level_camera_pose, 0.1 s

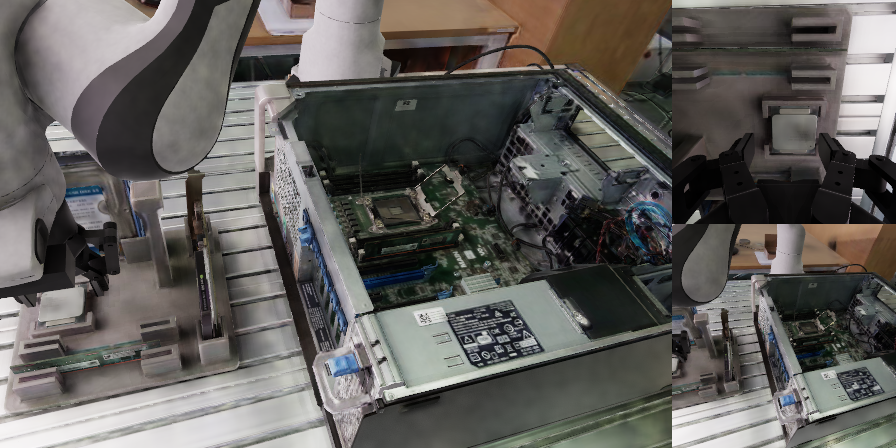R -236 438 309, -4 99 16, -96 0 -29, 57. Camera 485, 8 71 70, 99 -12 0
R441610327496599516404500471057

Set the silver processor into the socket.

R439612325495599515404500471057
